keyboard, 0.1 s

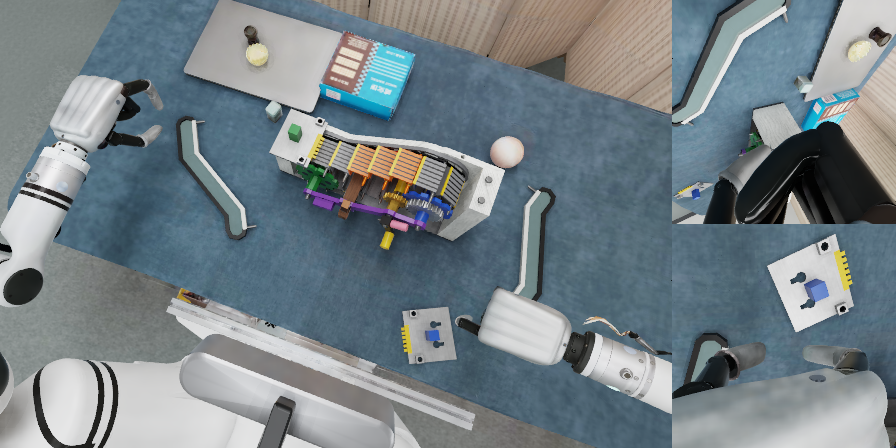R 241 649 -2, -14 99 6, -94 -16 30, 32, tips 3 97 124, -7 126 146, -14 81 85, -30 80 74, -46 82 66. L -285 564 321, 68 69 24, 14 -45 88, 25, tips 8 97 121, 27 119 144, 22 86 74, 40 82 70, 57 84 62. Camera 751, 1 97 25, 100 -1 0

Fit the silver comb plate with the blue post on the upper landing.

R> a10 f5 s3 q4 l1 z2 L> z6
